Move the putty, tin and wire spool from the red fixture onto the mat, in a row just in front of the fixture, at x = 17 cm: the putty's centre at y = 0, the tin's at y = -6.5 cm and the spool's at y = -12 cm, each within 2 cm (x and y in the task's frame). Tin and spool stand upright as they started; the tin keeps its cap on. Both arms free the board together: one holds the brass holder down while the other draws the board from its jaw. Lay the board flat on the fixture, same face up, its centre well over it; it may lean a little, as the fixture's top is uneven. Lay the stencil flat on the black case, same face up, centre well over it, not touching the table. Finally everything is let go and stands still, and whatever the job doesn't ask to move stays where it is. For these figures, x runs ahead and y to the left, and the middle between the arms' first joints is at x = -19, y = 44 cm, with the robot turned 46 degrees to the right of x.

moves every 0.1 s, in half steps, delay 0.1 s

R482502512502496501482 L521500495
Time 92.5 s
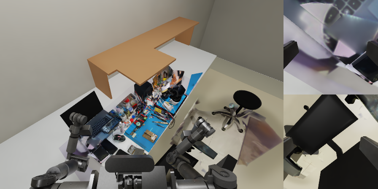C546 R593767375499600501600501505080e552746336 L382779390499600499600501504080e380756334

R464508521503494502482 L546502490500504500500
R432510536506490502494 L579504484499510497500
R410512550506486502500 L602504478499510497500
R395514554507482505500e471502475 L616504475499512497500
R392512559507482505500e489510480 L625504474498512496500e557508495
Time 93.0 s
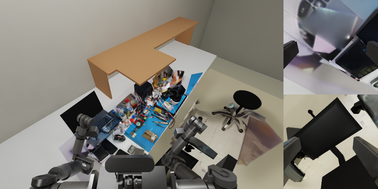C546 R575768387496600507599503516063e545744333 L402779386499600499600501498080e391758333

R401516556506482502500 L626504472498512496500e551504496
R398514556508482503500 L620504473499514497500
R396514557508482503500e502506497 L621504472499512497500
R397514558508484503500e505502503 L624504471498512496500
R402514559508484503500 L624504471498512496500e541492504
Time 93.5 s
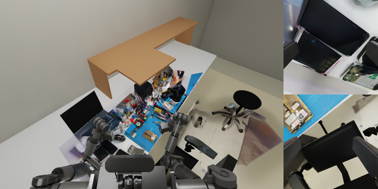C546 R548772403493599513595503531063e543744332 L433780379500600496599499489080e406758333

R398514556508482503500 L621502472498512496500e531488511
R393512557508482503500e501486520 L615502474499514497500
R396512560508482503500e504482527 L621502472499512497500
R401512560508484503500 L622502470499512497500e548478511
R397510558508484503500 L622500470498512496500e540472520
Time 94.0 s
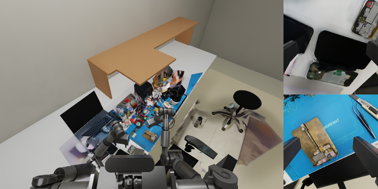C546 R521776420489597520589501546063e542739337 L466781371503600495598496479080e419755334

R394508556508482503500e500462539 L600500478500510500500
R397508558508484503500 L590500479501508498500
R420508549506488502500 L566510482499506497500e513480516
R435508535503488502500 L542518488e495486518
R456520521503492502500e510482521 L525526493
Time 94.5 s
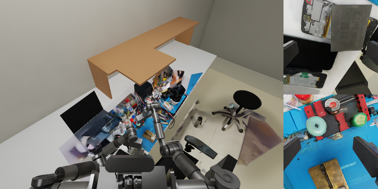C546 R498779434484596524581499558063e542730345 L486784367504600494597495474080e426750337

R474530509e514500512 L521532490
R495540504 L513520492
R497540498 L505506493e489494512
R495524497 L502500497e488492514
R493508495
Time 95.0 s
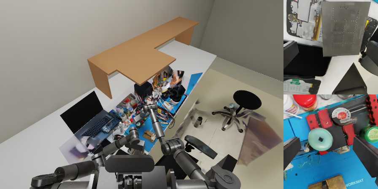C546 R495786435484596524581498559063e544729347 L488788366503600494597495474080e425749338

R492502497
R494500498 L504500498
R494500498
R492502497
R497500498
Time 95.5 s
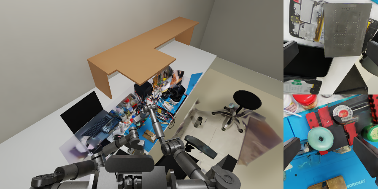C546 R495786436484595525581498559063e544729347 L488788366503600494597496474080e425749338

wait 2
R486506500 L506514499
R473510501 L512526501
R481526499 L512530496
R493542500 L513528495
R499538497 L515526493
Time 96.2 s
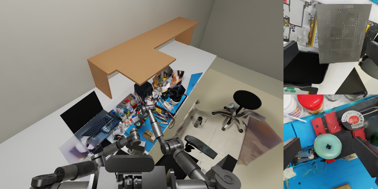C546 R491791436483595525580499559063e543728348 L491793366504600494596495474080e425750337

R502526497 L513526492
R503514499500500500474e513506506 L506514495
R502504501500500500474e512502508
R507500505501500498492
R502500501500500500494
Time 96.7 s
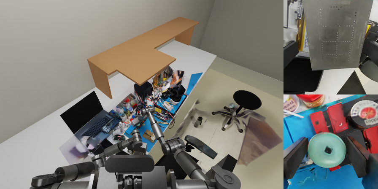C546 R491795435483595525580499559044e544729348 L493796365504600494596495474080e426751336

R500500500500500500494
R502500501500500500494
R500486500500500500504
R500472500
R499470502
R499474502
R499486502
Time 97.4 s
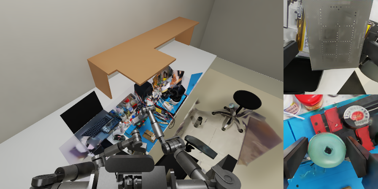C546 R491790436483595525581499559044e544729348 L493796365504600494596495474080e426751336

R499496502
hold
hold
R511500483 L503508499
R525500471 L506514499
R537506453 L507514497
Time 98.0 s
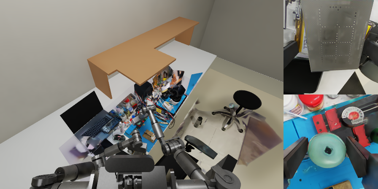C546 R493788433483595525581499559044e545733346 L494798365503600494596495474080e426751336

R550506442 L508514496
R538526456e536562469 L508510496
R522542471e540546484 L507504497
R521550487 L506504499502500508500
R508550496 L503506499504500515500
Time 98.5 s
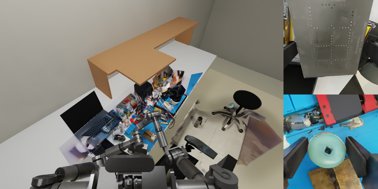C546 R501795423483595525581499559044e551746338 L495800365501600495597498474080e427750336

R502538497 L503504499503502509500
R501524498e522506507
R500510500500500500514e524504514 L500500500500500500489
R509504504499500497514 L500500500500500500489
R504502501 L500500500500500500495
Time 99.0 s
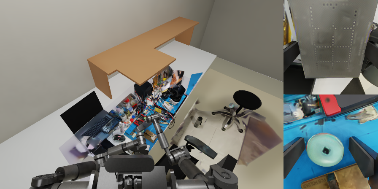C546 R501801423483595524581499559057e555748338 L496800364497600496596502473076e429748337

L500498500500498500495
L500500500500500500494
L500500500500500500505
L500486500
L500474500
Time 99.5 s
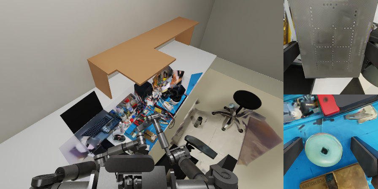C546 R501801423483596524581499559057e555748339 L496800364497600495597502474076e429748338

L501468503
Re519502511 L501464503
Re519502511 L501478503
R507500505 L501494503
hold
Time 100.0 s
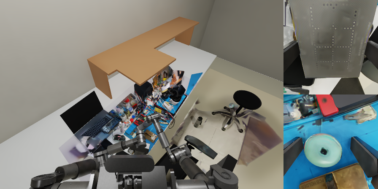C546 R502801423483595525581499559057e557748340 L496794364497600496596502474076e429745340

hold
hold
hold
hold
hold
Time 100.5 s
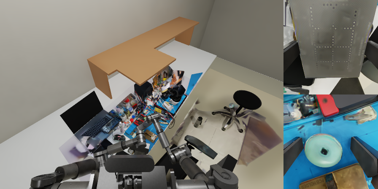C546 R501801423483595525581499559057e557747340 L496794364497600496597502474076e429745341

R500482500 L494498498498514499500
R500464500 L487498498498526499500
R501446513 L474498499501542498500
R503436521503500502500 L465498498499556497500e468512505
R508442552508500506500e517470536 L458498498498562499500e466514501
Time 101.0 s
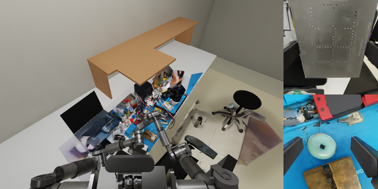C546 R502791425483595525581499559057e558744344 L491793364497600496583500444076e424745343

R516456576510502507500e521464544 L460498492497566498500
R528458590511502505491 L459498496499564497500
R523458591510500507491 L457498499501564498500e463512501
R518470576508502506500 L455498498498566499500e468518493
R514480558507502505500 L460500492497566498500
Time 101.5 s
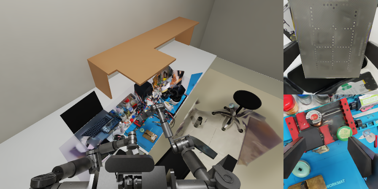C546 R507780446477591533581499558050e561735353 L481792362497600497530498405076e414747344

R508502534 L457500495499564497500
R506528516 L455498498498564499500e463512497
R504534505 L459498496498564499500e468512493
R503534499 L463498494498562496500
R499520497 L469500496498548499500
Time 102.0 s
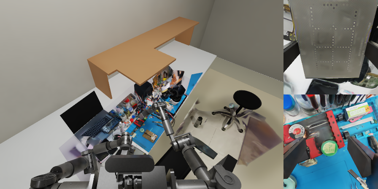C546 R508785451476591535582499558050e562733355 L470791360497600496467495406076e405750344

R498506499 L473502501500536500500e489516485
L487512498500520500500e501528470
L496524495
L499514494
L498504499e503510488
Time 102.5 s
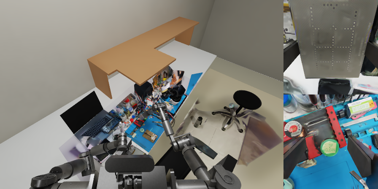C546 R508787451476591534582500558050e562733355 L467793360497600497452496412076e402752342

Le505510489
L502502497
hold
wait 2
R503516502 L498510499
R505532506 L496520499
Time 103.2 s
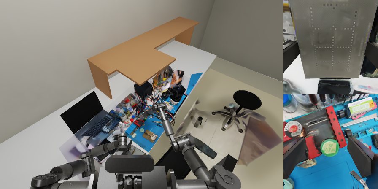C546 R508787451476591535582499558050e562733355 L467794360497600497452496412076e403754339

R503532502 L496520499e511526466
R501526498 L498516499e520530460
R501514498500500500474 L506510492497500498514
R501504498500500500474 L502504497498500499505
R500502500500500500492 Le510510485
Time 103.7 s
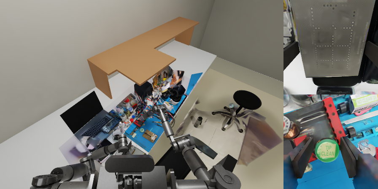C546 R508793451476591535582499558029e562734354 L466798360497600497452496413080e404758335

R500500500500500500495 Le510510485
R500500500500500500495 L503502495
R500500500500500500495
R500486500500500500505
R500474500
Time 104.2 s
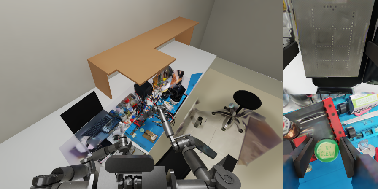C546 R508792451476591535581499558029e562734354 L466798360497600496452495412080e406759333

R499472502
R499472502 Le514510483
R499484502 Le514510483
R499496502 L503500495
hold
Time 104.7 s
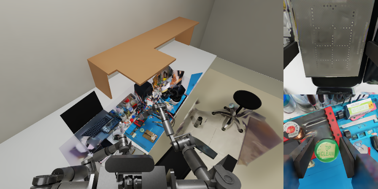C546 R508787451476591535581499558029e562733355 L466798360497600496452495412080e407760332

hold
hold
hold
hold
hold
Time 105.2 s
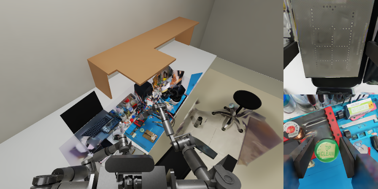C546 R508787451476591535581499558029e563735353 L466798360497600497452495413080e408759332

R505500482 L500486500
R510500464 L500472500
R516504441 L502456501
R520504424 L503442502
R519516438 L505448503
R513526456 L505458503
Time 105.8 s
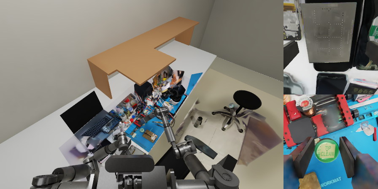C546 R512787437476590535581499558029e566745346 L466787360496600496452495413080e410757334

R507538476 L502478501e493484522
R503546492 L502494501e484488520
R502536497 L497500505
R501522498
R501510498500500500514
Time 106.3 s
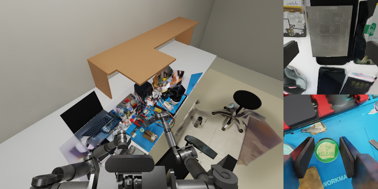C546 R513795434476591535582500558029e568751341 L466784360497600496452495412080e410755337

R501504498500500500514 Le488492511
Re510498507 Le488492511
Re510498507 L495498504
L500500500
hold
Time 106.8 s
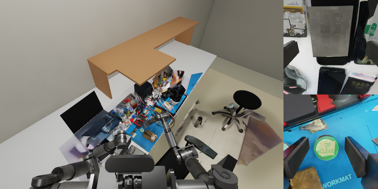C546 R513796434476591535581499558043e569751341 L466784360497600496452495412080e409754338

hold
hold
hold
R498480499
R500458500
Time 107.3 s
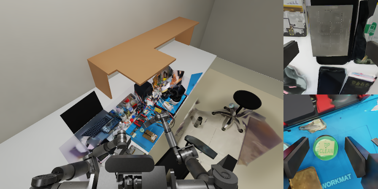C546 R513795434476591535581499558043e568750343 L466784360497600496452495412080e409754339

R488442511
R476436520
R447446542503498502500
R423458559505498503500
R425466553503498502505
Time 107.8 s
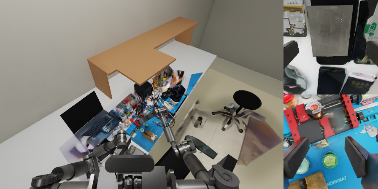C546 R504782442475590536581499558043e563741349 L466784360497600496452495412080e409754339

R434470547503496502505
R457496531
R474518516
R489534505
R496538499
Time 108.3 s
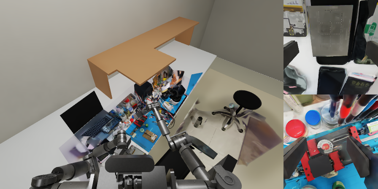C546 R494783450474589537581499559047e556730354 L466784360497600496452495412080e409754339

R500522500
R501506498
hold
hold
R498512499
R497524498
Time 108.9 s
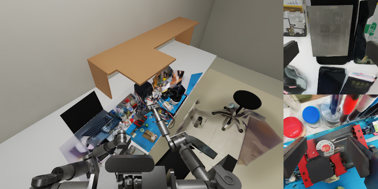C546 R494786450473589537581499559047e556731354 L466784360497600496452495412080e409754339

R498532496
R499532497
R499526497
R499518497
R499508497500500500474
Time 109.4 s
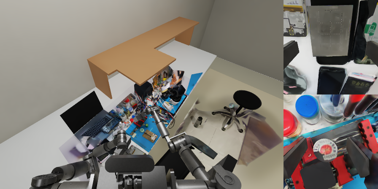C546 R493793449474589537581499559047e555732353 L466784360497600496452495412080e409754339

R500502500500500500474
R500502500500500500492
R500500500500500500494
R500500500500500500494
R500500500500500500494
R500486500500500500504
R500474500
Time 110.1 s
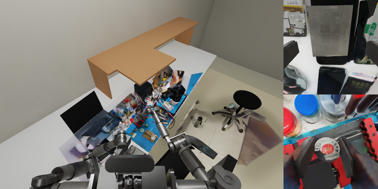C546 R493793449473589537581499559028e555732353 L466784360497600496452495412080e409754339

R499472502
R499474502
R500484500
R502496501
hold
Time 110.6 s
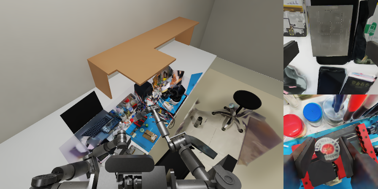C546 R493788449473589537580499560028e556732353 L466784360497600496452495412080e409754339

hold
hold
R519498496 L514500512500492493460
R539498493 L526500523502484487460
R570500490 L542500541503470478461
R595500485 L559500555504458469476
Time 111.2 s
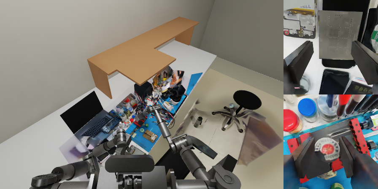C546 R500786447473589537580499560028e561736352 L472784366508600499464501407028e409755338

R602504485 L567500561504454466492
R597504486 L571502563503452463500e500514483
R569518491 L571502566502450462500e496516481
R544532496 L567502568503452463500
R521542495 L569504566503452463500
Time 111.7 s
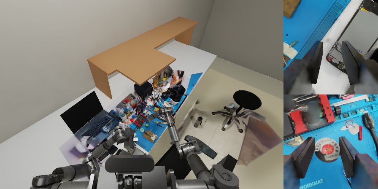C546 R520789444473589537580499560028e572746348 L492784385540591515513511401021e411759332

R507548497 L572504561503452463500e508520467
R502538497 L570504560503452463500e505516475
R501524498 L563506560503456468500
R500512500500500500514e493504493 L547510542501466474500
R501504498500500500514e495504494 L536512525502474479500e502510482
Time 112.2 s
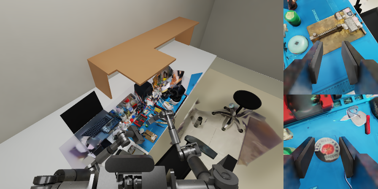C546 R522797444474589537580499559037e574749345 L509783402556573539555503416021e414763324

L523526513500486490500e481502504
L508538506
L501536506
L500536500
L498522499e482500505
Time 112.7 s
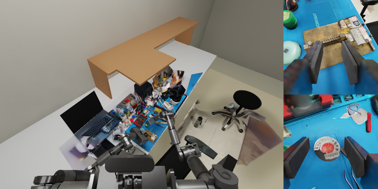C546 R521798444474589537580499559042e573749345 L513791404557571542560500420021e413764322

L498508499e483498510
hold
hold
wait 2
R500482500 L505512503
R500464500 L512526508
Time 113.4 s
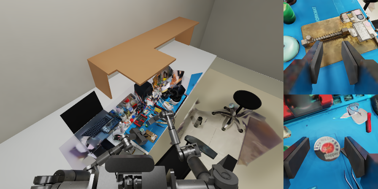C546 R521797443474589537580499560042e573749345 L512794404556571543561500420021e412765322

R502450494 L507528505
R505442486502498501500 L502522501
R515458460502488501500 L500516500e488500507
R527476436500480500500 L498512499e487498508
R536488416500480500538 L497506501
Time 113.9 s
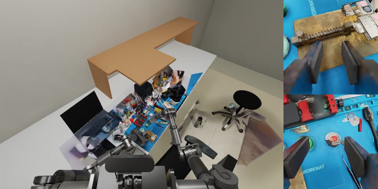C546 R523785435470589534575500566042e576752342 L514798405557570543560500420021e411765322

R538488405500478500538
R526492399501476498518e522544447
R513492400501476498500e511540445
R498498411499480502500
R494500428500484500500
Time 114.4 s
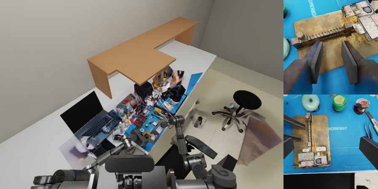C546 R528781409463589527559499581080e583761331 L514798405557570543560500420021e411764323

R496520453500490500500
R499536477
R501540488
R501536496
R501520498
